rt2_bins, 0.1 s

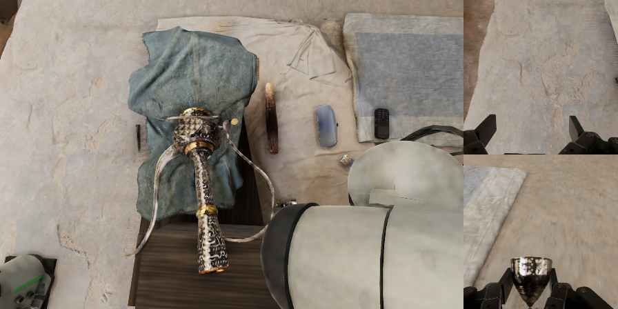R 397 -810 75, 8 -74 -67, -99 -11 1, 46. L 345 528 381, 46 -1 -89, 0 -100 1, 88. Camera 297 -196 685, 20 3 -98, 5 -100 -2

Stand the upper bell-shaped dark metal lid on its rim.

0 128 128 128 130 128 128 236 128 128 128 128 128 128 0
